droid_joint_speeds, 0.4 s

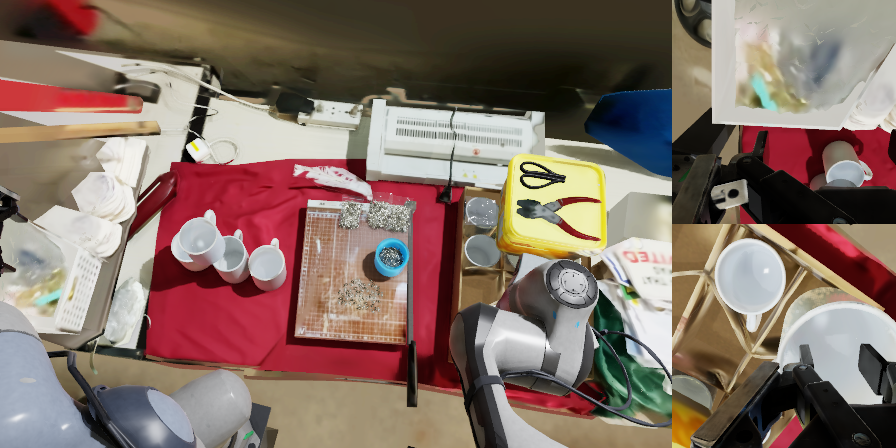R joints 0 -37 0 -164 0 128 -40, 325 -249 205, 1 0 -100, -65 76 -1, 42. L joints 48 -23 10 -130 4 107 132, 219 622 350, 0 0 -100, 97 25 0, 88. Camera 70 6 1212, 35 9 -93, 25 -97 0

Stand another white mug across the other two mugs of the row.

[0.00, 0.00, 0.00, 0.00, 0.00, 0.01, 0.00, 0.28, 0.00, 0.00, 0.00, 0.00, 0.00, 0.00, 0.00, 0.00]
